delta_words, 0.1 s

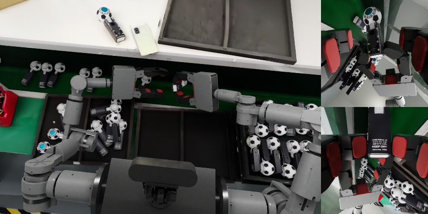R 104 1032 588, -55 67 50, 14 67 -73, 18. L 34 1037 608, 93 31 19, 17 -84 52, 106. Camera 1226, 2 91 41, 100 -2 0

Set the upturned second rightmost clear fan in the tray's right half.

R right 1 up 3 away 4 tipaway 0 close 9 L right 29 down 30 away 22 tipnear 8 ccw 7 tipright 7
